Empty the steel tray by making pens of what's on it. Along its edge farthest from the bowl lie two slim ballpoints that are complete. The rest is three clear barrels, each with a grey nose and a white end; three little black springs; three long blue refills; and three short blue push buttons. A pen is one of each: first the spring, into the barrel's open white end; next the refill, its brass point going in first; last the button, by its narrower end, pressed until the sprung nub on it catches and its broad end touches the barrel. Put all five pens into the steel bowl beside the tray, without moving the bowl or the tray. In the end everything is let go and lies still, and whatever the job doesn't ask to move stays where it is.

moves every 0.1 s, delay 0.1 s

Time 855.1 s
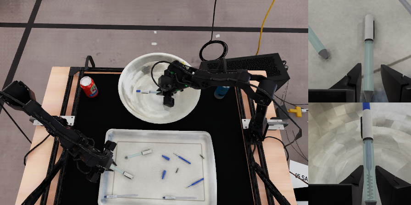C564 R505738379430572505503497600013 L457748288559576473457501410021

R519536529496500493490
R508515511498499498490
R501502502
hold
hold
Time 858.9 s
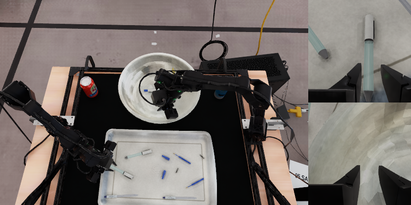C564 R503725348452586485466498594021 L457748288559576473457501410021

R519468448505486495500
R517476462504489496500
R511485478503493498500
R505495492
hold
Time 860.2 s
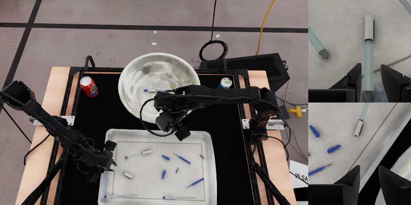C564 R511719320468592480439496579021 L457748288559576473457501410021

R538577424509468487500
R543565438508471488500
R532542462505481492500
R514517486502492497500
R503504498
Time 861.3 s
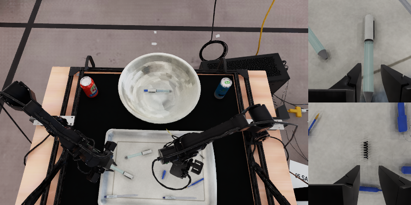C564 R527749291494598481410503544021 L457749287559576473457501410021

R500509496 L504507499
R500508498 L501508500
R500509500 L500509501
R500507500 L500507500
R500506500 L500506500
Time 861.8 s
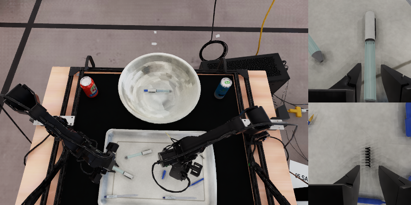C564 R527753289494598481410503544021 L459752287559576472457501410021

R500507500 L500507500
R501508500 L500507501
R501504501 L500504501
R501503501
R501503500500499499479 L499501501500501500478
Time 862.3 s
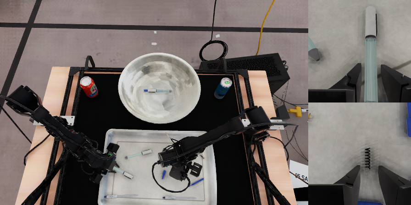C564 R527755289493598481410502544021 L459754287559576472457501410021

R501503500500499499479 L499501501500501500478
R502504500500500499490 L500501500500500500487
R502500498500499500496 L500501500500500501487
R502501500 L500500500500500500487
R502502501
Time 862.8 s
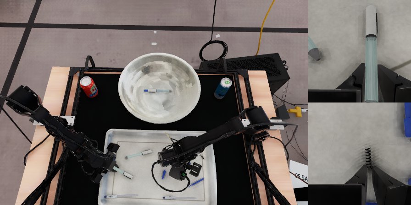C564 R526755289493598481410502544005 L459755287559576472456501410013

R501496500 L500495500
R502491500 L500489500
R501487500 L500485499
R499485500 L500485499
R498490500 L501491499
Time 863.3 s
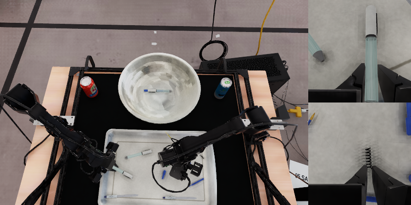C564 R527752289495598482410503543005 L458751287558576472456501410013

R499496500 L501496499
L501498500
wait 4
R500499499500501500496
R499497500500505499496
R497494500501510497496
R496491501501514496496
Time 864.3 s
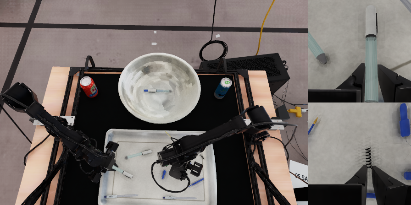C564 R526749289495598482411504546005 L459749287559576472456501410013

R496490502502517496496
R495488502502521495496
R495485502503524495496
R495483502503526495496
R496483503503526495496
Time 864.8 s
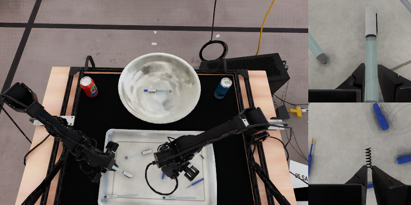C564 R524743290497599488433507574005 L459749287559576472456501410013

R496483502503527495496
R497483503504527495496
R498483503504526496496
R499484504504525497496
R500485504503523498496
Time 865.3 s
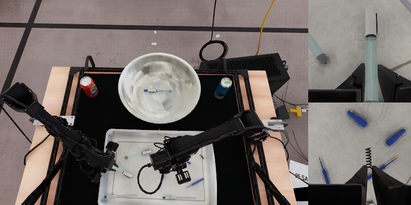C564 R522735291501600496473504596005 L459749287559576472456501410013

R500487503503520498496
R501489503503516498496
R501492502502512499496
R500495502501508500496
R499499501501503500496
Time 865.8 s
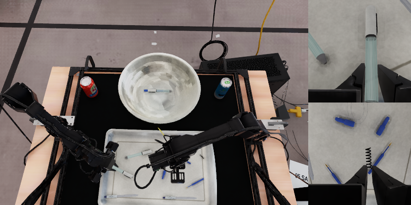C564 R523729292503600500501500600005 L459749287559576472456501410013

hold
hold
hold
hold
L510496500500496499490
L536485502499487495490
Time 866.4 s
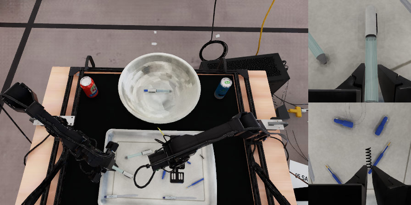C564 R522729292503600501503499600005 L459749287559576472456501410013

L566471507498477489490
L581465514497471486490
L574468516496472487490
L550480514497480491490
L521492506499491496490
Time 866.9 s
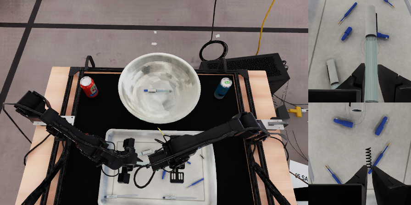C564 R522729292503600501503499600005 L490736292578563496494501400013

L505499502
hold
hold
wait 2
R496500499
R493501499500502501496
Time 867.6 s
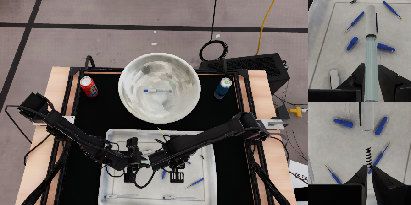C564 R522729292503600501503499600005 L493735292579561500499501400013

R492501499
R493502500
R495501500
R496502500
R495501500
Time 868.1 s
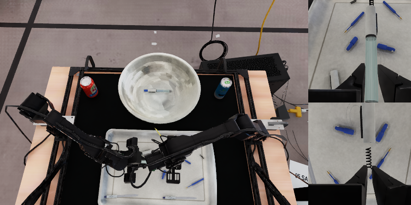C564 R519730292502600501504499600005 L493735292579561500499501400013

R495501501
R496501501
R496501500
R495501500
R495501500
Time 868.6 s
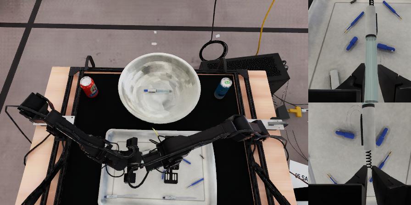C564 R517730292503600501504499600005 L493735292579562500498502400013

R495501500
R497501500
R497501500
R497501499
R496502500
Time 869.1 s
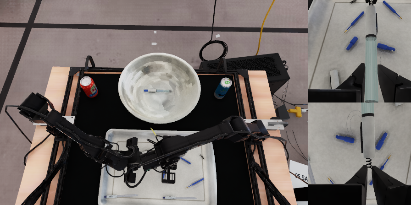C564 R515730292502600501504499600005 L493735292579562500499501400013

R495502500
R497501500
hold
hold
hold
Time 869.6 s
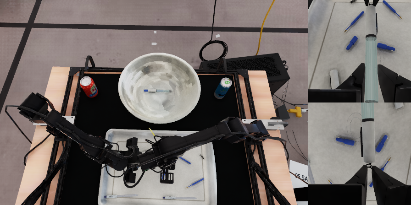C564 R514731292503600501504499600005 L493736292579562500498502400013

hold
hold
R500501500500501500514
R500501500500501500513
R500500501500501500510
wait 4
R503499500 L500502500500500498490
R505498500 L500502500500500496490
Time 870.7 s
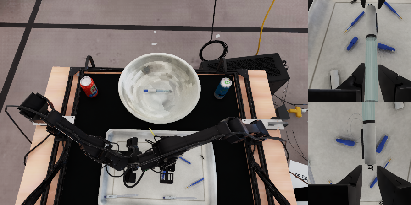C564 R514731292503600501505499600017 L493735293579561500499501400013

R506497500 L500503500500500496490
R505497499 L500502501500500496490
R504497500 L500502500500500496490
R504497500 L500502500500500497490
R504498500 L500502500500500497490
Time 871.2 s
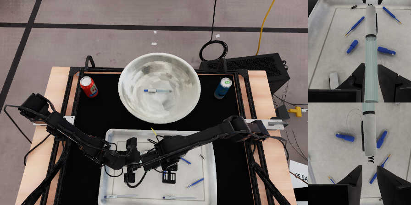C564 R516729292503600501505499600017 L493736293583555500499501400013

R505498500 L500502500500501497490
R503499500 L501503500500500493490
L502504500500500490490
L501504500500500490490
L501504500500500490490
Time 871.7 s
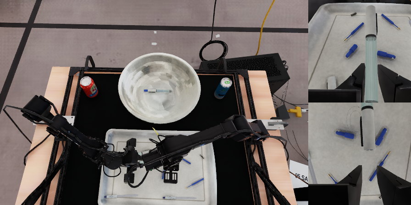C564 R517729292502600501505499600017 L494737292589546499499501400013

L501504501500500490490
L501503501500500490490
L500503500500500495490
hold
hold
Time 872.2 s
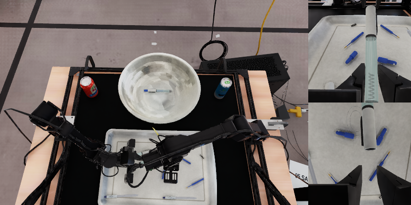C564 R517729292502600501505499600017 L494738293594534499499501400013

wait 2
R500500499
R501501498500498501500
R501502495500497503500
R501504492500496505500
R502505489499495506500
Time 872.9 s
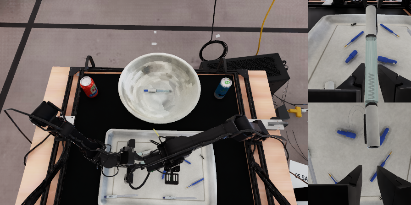C564 R517729291500600501503499600017 L494738293594534499499501400013

R504505487499494507500
R506506486499493508500
R508508486498492509500
R510509485498491510500
R513510485498491511500
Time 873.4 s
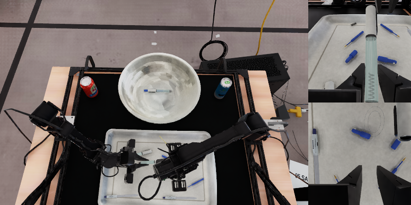C564 R520733284487599498491501600017 L494738293594534499499501400013

R516510486498491511500
R518511486497491511500
R519511488497491512500
R522512490497491511500
R524512493498491511500
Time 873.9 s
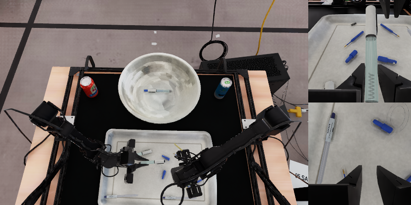C564 R529738278469595490476502597017 L494739293594534499499501400013

R524511493497491511500
R525512496497492511500
R525511498497492510500
R524510500497493509500
R522510501497494508500
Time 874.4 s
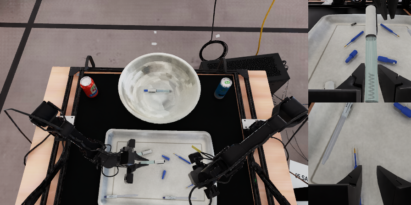C564 R542744276455587481461501592017 L494739293594534499499501400013

R520509502497495507500
R517507502498495506500
R514507502499496505500
R511505502499497504500
R507503502499498502500
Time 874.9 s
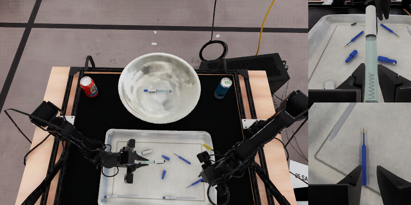C564 R550748277447581473454499589017 L494739293594534499499501400013

R502500500
hold
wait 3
R499504498500501500500
R497508495
R496509494500502501500
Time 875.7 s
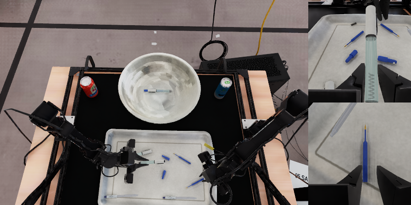C564 R551749277446580472453499588017 L494739293594534499499501400013

R498506496
R499506499
R499508501
R500506500
R500505500
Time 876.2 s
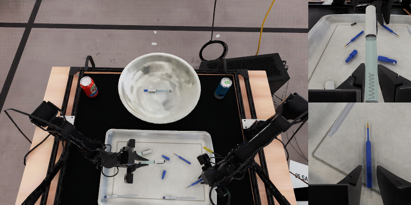C564 R550752275445579473455499589017 L494739293594534499499501400013

R500506500
R500507501
R500504500
R500502501
R500501500500500500483
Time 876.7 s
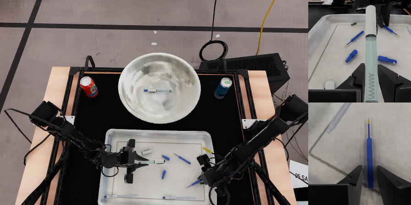C564 R550754275445579473455499589017 L494739293594534499499501400013

R500501500500500499483
R500501501500500499493
R500501501500500500495
R500500501500500500495
R501500500500500500495
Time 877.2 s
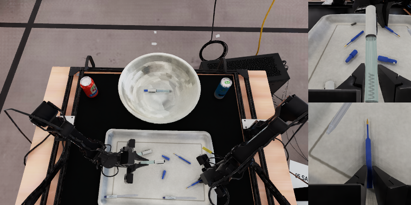C564 R550755275445579473455500589006 L494739293594534499499501400013

R500495499
R500490500
R500486500
R500485500
R500490500
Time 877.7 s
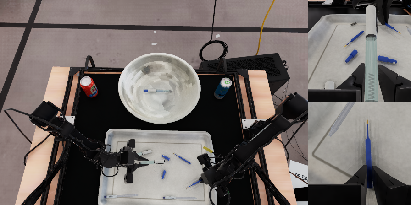C564 R550751275446580473455499589006 L494739293594534499499501400013

R499496499
hold
R499498499
R499498500
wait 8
R499499500501501499495
R497498500
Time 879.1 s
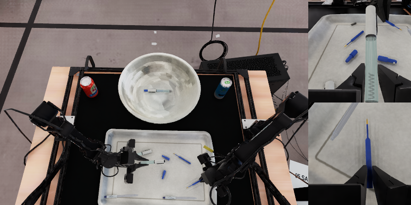C564 R550749275445579473455499589006 L494739293594534499499501400013

R492495499501502497495
R488493500502504495495
R485490500502506493495
R483487501502507493495
R481484503502508492495
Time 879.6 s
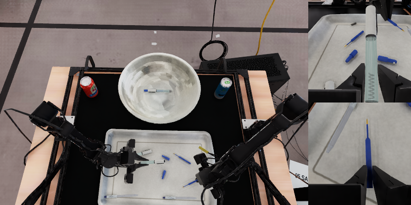C564 R545746275450584479461500592006 L494739293594534499499501400013

R480482505503508491495
R480480507503508490495
R481478510503509490495
R483477513503510489495
R486476514502510489495
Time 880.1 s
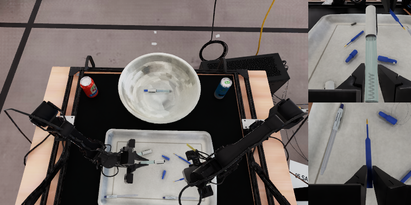C564 R535736278462592489475501597006 L494739293594534499499501400013

R488476515502510490495
R490476516502510490495
R493478517503510490495
R496478516502509491495
R498481517502508492495
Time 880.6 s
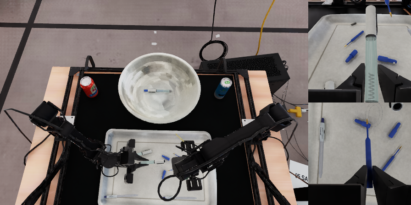C564 R529724286477597498492500600006 L494739293594534499499501400013

R499484514501507493495
R500487511501505494495
R501490508501504495495
R501494505500503497495
R500498502
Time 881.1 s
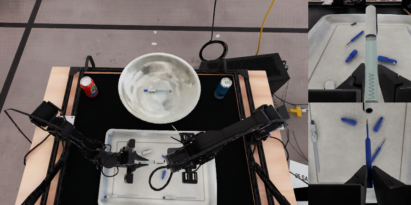C564 R529717291487599502502498600006 L494739293594534499499501400013

hold
hold
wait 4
R496504501
R492507501
R489509501
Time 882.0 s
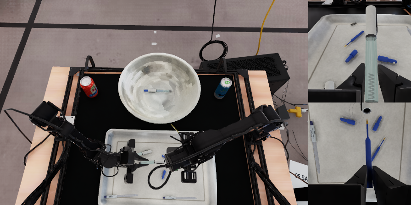C564 R528718292487599502503499600006 L494739293594534499499501400013

R487508500
R490505500
R490505500
R488507500
R491505500
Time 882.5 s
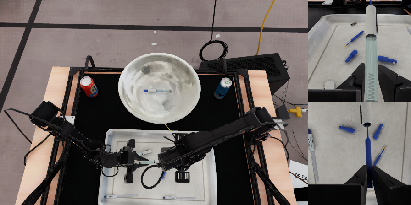C564 R523721292487599502503499600006 L494739293594534499499501400013

R491505500
R489506500
R491506500
R491505501
R490506500
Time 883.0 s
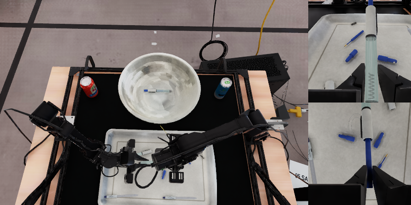C564 R518724292487599502503499600006 L494739293594534499499501400013

R490506500
R491505500
R492505501
R492505501
R494504500
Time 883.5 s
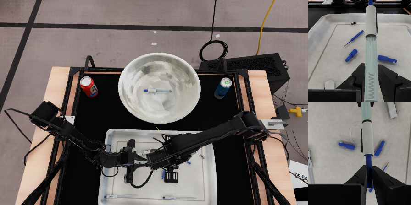C564 R514727292487599501503499600006 L494739293594534499498501400013

R497503500
hold
hold
hold
R504496500500499500514
R508492500500499500513
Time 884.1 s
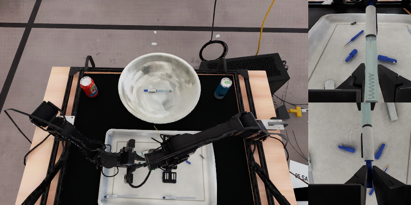C564 R513728292487599501503499600007 L494739293594534499499501400013

R511490500501500500510
R511489500
R510489500
R506493500
R502497501
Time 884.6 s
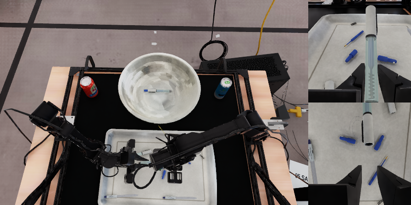C564 R517723292488599502502499600017 L494739293594534499499501400013

R501500501
hold
hold
hold
hold
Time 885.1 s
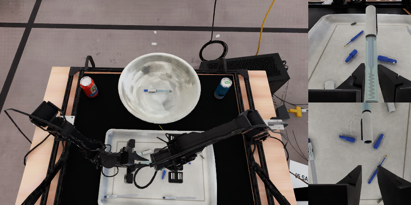C564 R518723292488599502502499600017 L494739293594534499499501400013

L493499499
L473499496
L452499497
L441500501
L446501506
L464501506
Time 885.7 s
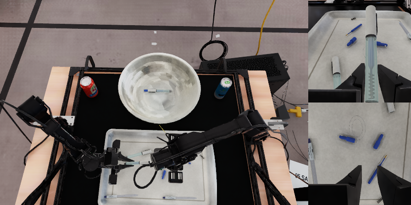C564 R518723292488599502502499600017 L476738292594533499498501400013

L485501503
L497500501
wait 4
R499500500499499500500
R498503498498496500500
R497507497497492500500
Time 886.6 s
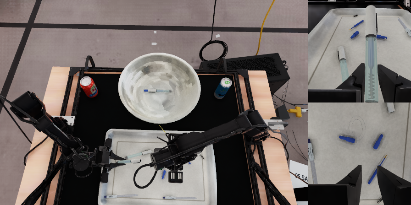C564 R517723292487599501502499600017 L469738293594533499499501400013

R496511496497488500500
R496513496496485500500
R495516495495482501500
R494519494494479501500
R493519494493477503500
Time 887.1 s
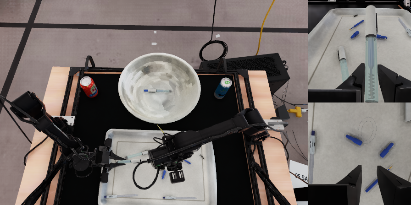C564 R515729290488599491478507597017 L469738293594533499499501400013

R494519495493476504500
R494520495492475505500
R494519495492474506500
R496520495493474507500
R496518496493475509500
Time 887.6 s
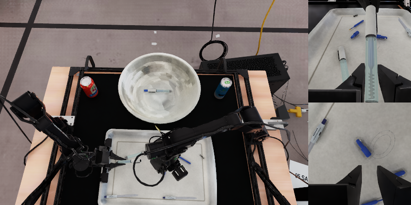C564 R513739288488595471440516578017 L469738293594533499499501400013

R497516497493476510500
R498514497493478511500
R499514498494480510500
R499512499494482510500
R500509499495484509500
